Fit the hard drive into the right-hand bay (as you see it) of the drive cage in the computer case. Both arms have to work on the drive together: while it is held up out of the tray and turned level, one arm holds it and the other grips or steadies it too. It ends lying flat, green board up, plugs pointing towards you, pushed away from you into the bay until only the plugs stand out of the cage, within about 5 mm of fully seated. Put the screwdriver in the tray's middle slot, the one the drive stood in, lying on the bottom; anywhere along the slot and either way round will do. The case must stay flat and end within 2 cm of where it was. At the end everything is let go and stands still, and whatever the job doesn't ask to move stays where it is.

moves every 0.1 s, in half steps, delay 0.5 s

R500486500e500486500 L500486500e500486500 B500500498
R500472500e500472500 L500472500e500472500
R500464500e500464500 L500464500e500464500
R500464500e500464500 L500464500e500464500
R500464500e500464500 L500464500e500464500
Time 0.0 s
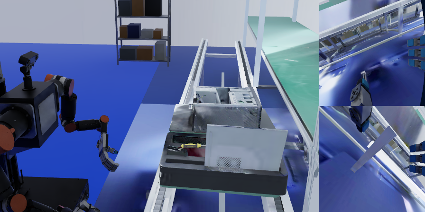C520 R438775581570571506492498600142e337746592 L425803815590540520520504402145e341752836 E500523

R500464500e500464500 L500464500e500464500
R500464500e500464500 L500464500e500464500
R500466500e500466500 L500464500e500464500
R500466500e500466500 L500464500e500466500
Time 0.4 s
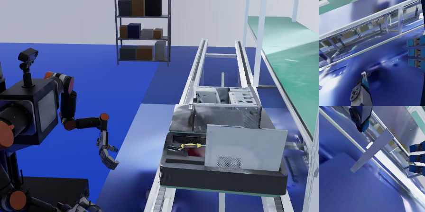C520 R438768581570571506492498600141e337740592 L425796815590540520520504402144e341746836 E500523

R500464500e500464500 L500466500e500464500
R500464500e500464500 L500466500e500464500
R500464500e500464500 L500464500e500464500
R500464500e500464500 L500464500e500464500
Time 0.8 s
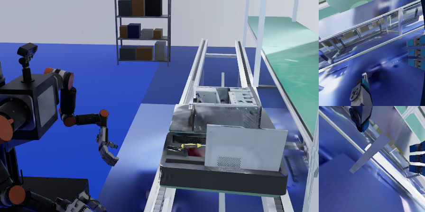C520 R438762581570571506492498600141e337734592 L425790815590540520520504402144e341740836 E500523

R500464500e500464500 L500464500e500464500
R500464500e500464500 L500464500e500464500
R500464500e500464500 L500464500e500464500
R500464500e500466500 L500464500e500466500
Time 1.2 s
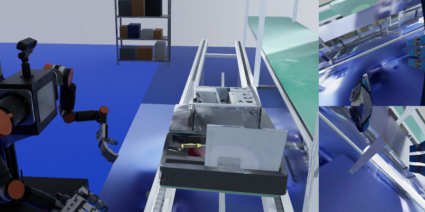C520 R438754581570571506492498600141e337726592 L426782815590540520520504402144e341732836 E500523

R500466500e500466500 L500464500e500466500
R500466500e500464500 L500464500e500464500
R500464500e500464500 L500464500e500464500
R500464500e500464500 L500464500e500464500
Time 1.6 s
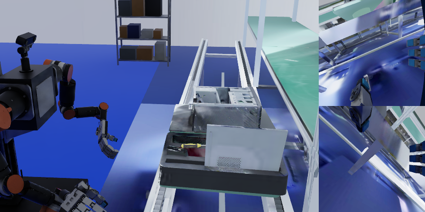C520 R438747581570571506492498600141e337719592 L425775815590540520520504402144e341725836 E500523

R500464500e500464500 L500466500e500464500
R500464500e500464500 L500464500e500464500
R500464500e500464500 L500464500e500464500
R500464500e500464500 L500464500e500464500
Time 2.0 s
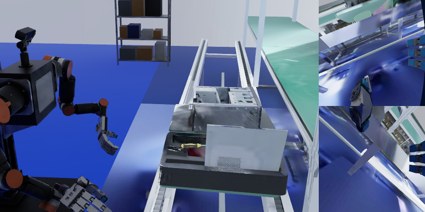C520 R438740581570571506492498600141e336712592 L425768815590540520520504402144e341718836 E500523

R500464500e500464500 L500464500e500464500
R500464500e500464500 L500464500e500464500
R500464500e500464500 L500464500e500464500
R500464500e500466500 L500466500e500464500
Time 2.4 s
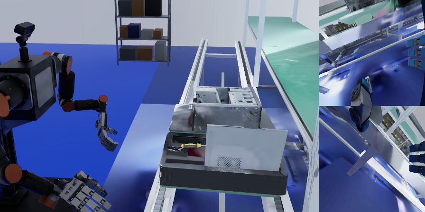C520 R438734581570571506492498600141e337706592 L425762815590540520520504402144e341712836 E500523

R500464500e500466500 L500466500e500466500
R500466500e500464500 L500464500e500464500
R500466500e500464500 L500464500e500464500
R500464500e500464500 L500464500e500464500
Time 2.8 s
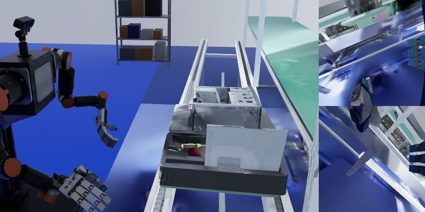C520 R438726581570571506492498600141e337698592 L425754815590540520520504402144e341704836 E500523

R500470500e500470500 L500470500e500470500
R500484500e500484500 L500484500e500484500
R500494500e500496500 L500496500e500496500
Re500500500 Le500500500
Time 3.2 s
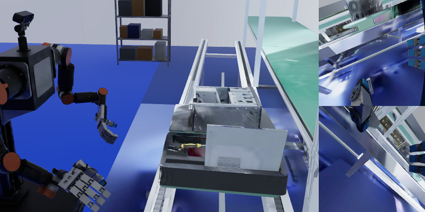C520 R438719581570571506492498600141e337691592 L425747815590540520520504402144e341698836 E500523

Re500500500 Le500500500
Re500500500 Le500500500
hold
hold
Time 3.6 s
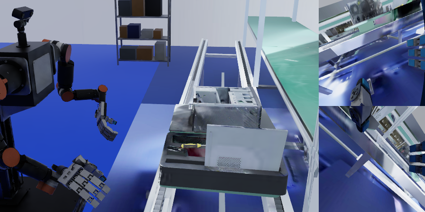C520 R438716581570571506493498600141e337688592 L425744815590540520520504402144e341695836 E500523

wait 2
L500498500500500500460
L500498500500500500460
L500500500500500500463
L500500500500500500460
L500498500500500500513
hold
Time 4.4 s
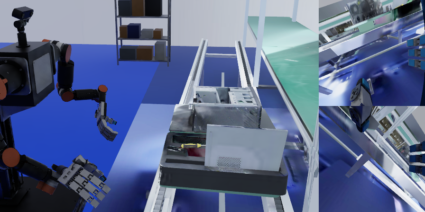C520 R438716581570571506492498600141e336688592 L425744815590540520520504402094e341695836 E500523

hold
hold
hold
hold
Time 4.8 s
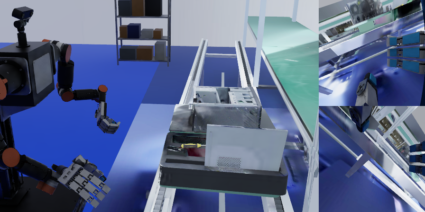C520 R438716581570571506493498600141e336688592 L425744815590540520520504402053e341694836 E500523

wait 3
L504496496e502498500
L517488487500500496500e508498499
L532476474499502492500e516496501
L545464461497504490500e526494500
L559450448497504488500e534492502
L566436435497504486500e538490501
L569422423495504482500e542486503
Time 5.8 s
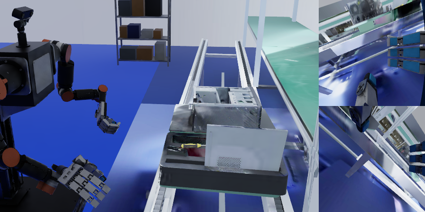C520 R438716581570571506493498600141e336688592 L427743814590539520520504402053e342694836 E500523

L568410413493506480500e546484503
L562400406493508480500e552480504
L553390396491508483500e555476506
L541386391489508483500e557472508
